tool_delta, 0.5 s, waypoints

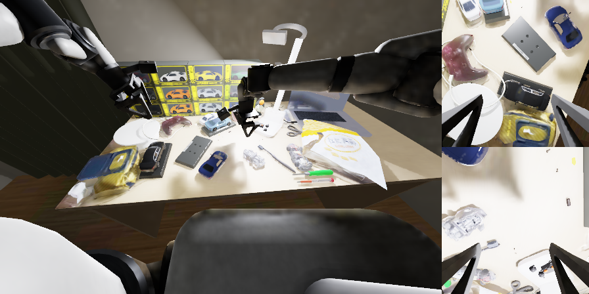R 102 330 434, 8 100 0, -23 2 97, 89. L -243 206 377, 35 93 15, 39 0 -92, 89. Base. Camera 419, 0 72 70, 100 0 0

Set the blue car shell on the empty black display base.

R630420490492493439501 L500500500500500500500 B500500500
